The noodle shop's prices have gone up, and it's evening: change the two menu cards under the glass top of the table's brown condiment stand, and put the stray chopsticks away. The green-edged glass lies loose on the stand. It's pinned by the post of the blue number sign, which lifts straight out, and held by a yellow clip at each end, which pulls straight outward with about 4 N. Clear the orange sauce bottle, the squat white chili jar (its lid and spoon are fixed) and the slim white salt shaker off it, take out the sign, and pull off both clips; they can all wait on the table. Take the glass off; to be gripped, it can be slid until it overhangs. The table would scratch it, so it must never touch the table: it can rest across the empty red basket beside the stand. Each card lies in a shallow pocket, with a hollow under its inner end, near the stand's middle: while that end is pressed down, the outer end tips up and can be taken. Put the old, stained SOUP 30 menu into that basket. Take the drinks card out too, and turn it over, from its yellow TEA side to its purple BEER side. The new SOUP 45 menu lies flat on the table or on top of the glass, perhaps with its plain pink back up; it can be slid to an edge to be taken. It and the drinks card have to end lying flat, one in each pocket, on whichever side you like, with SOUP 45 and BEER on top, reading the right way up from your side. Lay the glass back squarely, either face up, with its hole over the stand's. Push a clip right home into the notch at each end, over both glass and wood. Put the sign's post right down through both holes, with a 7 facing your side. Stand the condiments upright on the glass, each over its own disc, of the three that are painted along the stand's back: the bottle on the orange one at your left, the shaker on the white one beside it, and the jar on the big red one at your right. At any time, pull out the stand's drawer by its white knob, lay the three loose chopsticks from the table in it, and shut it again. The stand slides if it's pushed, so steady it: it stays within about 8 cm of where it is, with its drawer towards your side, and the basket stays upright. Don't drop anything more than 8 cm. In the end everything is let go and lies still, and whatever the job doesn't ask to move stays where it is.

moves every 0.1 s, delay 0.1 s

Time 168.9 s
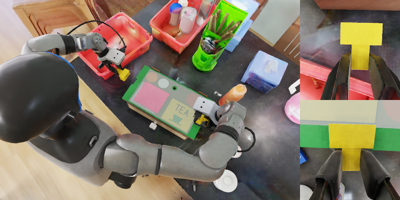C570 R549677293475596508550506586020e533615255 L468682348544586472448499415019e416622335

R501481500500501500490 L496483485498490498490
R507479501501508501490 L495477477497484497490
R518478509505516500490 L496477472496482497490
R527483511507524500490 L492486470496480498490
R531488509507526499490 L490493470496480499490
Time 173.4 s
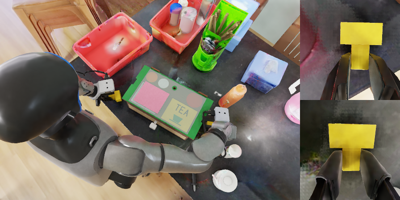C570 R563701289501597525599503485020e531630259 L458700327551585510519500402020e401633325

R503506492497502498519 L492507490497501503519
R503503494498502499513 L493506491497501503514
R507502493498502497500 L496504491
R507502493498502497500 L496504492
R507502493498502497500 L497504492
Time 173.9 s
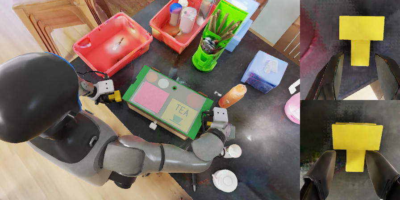C570 R561702289500597525599504486036e531631259 L456701326549586510519501402037e401633325

R507502493498502497500 L497504492
R506486490499502497500 L493493491
R506470487499502497500 L488483490
R502459496501498500500 L488478488
R504455509504494499500 L491480487497501500500
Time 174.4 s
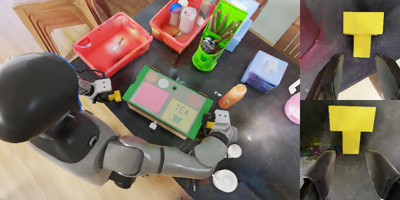C570 R562697285501598522599502486037e532627256 L454697326548587511519502402037e399630325

R507457510504492499500 L493483487497501500500
R507458513504489498500 L495490489
R508458516504486498500 L497497490
R507465514504487497500 L498501492
R504467516504486497505 L497502493
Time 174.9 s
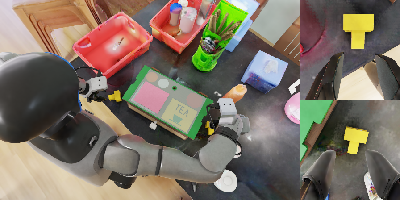C570 R561680292493596527600506504037e533617254 L452691325549586510518501402037e396625325

R499467519505484497505 L497502493
R501473516504488497500 L497502493
R495477516504487497500 L497502493
R490478521505485498500 L497502493
R492481519505488498500 L497502493
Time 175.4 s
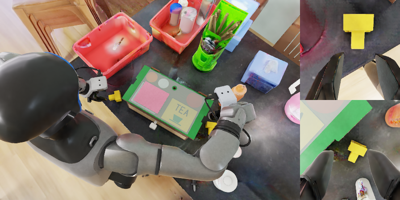C570 R557670299485595529596507527042e533614255 L452691325549587510518501402037e396625325

R489485518505488497500 L497503494
R481488520505486498500 L497503495
R483489520506487498500 L498502497
R481492520506488498506 L498501498
R476495520506487499506 L498501498
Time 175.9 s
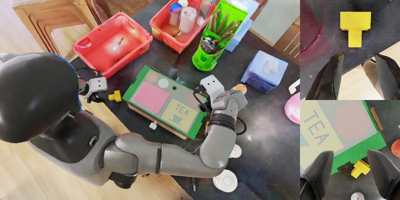C570 R547667306477593528587507548043e533614257 L451691324549587509518500402037e396625324

R477494520507487499500 L499501498
R477496517507488498500 L499501497
R473498516507487498500 L499502497
R471501514507487499500 L499501497
R471503508507488500500e500510497 L499502498
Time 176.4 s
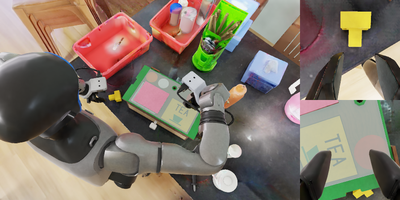C570 R533669311469591525574507567047e533615258 L451691324549587509518500402037e396625324

R472504504507489500500e500510495 L499502498
R475501504507489499500 L499502498
R482497507508492498500 L499501498
R487498504506494499500 L499501498
R491498501506496499500 L500501498
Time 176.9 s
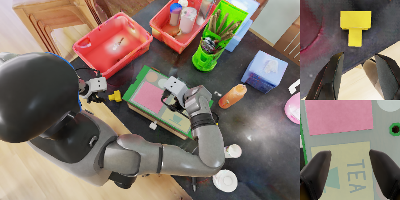C570 R519673310461589522560507579047e533619257 L451691324549587509518500402037e396625324

R493497501506496499500 L500501498
R496497502505497499500 L499501498
R497496504505498499500 L500501498
R499496503505499499500 L500501498
R499497502504500499500 L499501498
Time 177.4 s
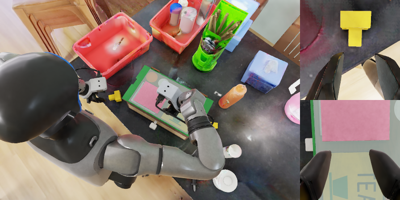C570 R514674308459589521554506584047e533619256 L451691324549587509518500402037e396625324

R499496503504500499500 L500501498
R500496504504500499500 L500501498
R503496504504501498500 L499501498
R505495506504501498500 L499501498
R506495506504502498500 L500501498
